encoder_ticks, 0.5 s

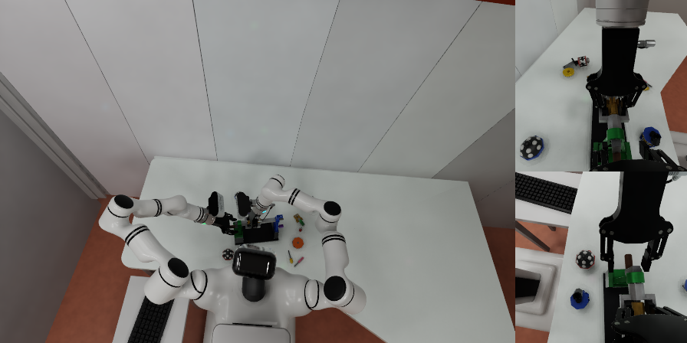R joints 83 101 47 59 87 -76 139, 330 44 158, -6 25 -97, 98 20 -1, 26. L joints -56 -56 -9 -98 -154 19 -92, 306 111 162, 12 -62 -77, -98 -20 0, 49. Camera -161 6 1423, 51 2 -86, 8 -100 3
2992,3192,2578,2719,3039,1187,3630,26,1415,1416,1946,935,291,2269,1005,49

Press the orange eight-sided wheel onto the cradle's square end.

2944,3038,2607,2957,3040,1141,3814,62,1417,1545,1934,887,281,2343,1001,50
